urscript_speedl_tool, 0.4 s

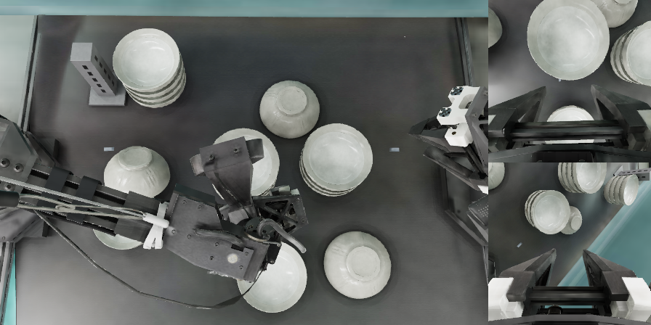R 224 528 170, -54 79 29, -64 -61 47, 37. L 2 664 112, 1 91 42, 96 -13 24, 63. Camera 799, -1 96 26, 100 1 0

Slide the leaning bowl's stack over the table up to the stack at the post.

speedl(in_tool([-0.006, -0.001, -0.008, -0.03, 0.02, 0.00]), a=5) # right
rq_move(107) # right
speedl(in_tool([-0.082, -0.005, 0.157, 0.22, 0.17, 0.13]), a=5) # left
rq_move(0) # left
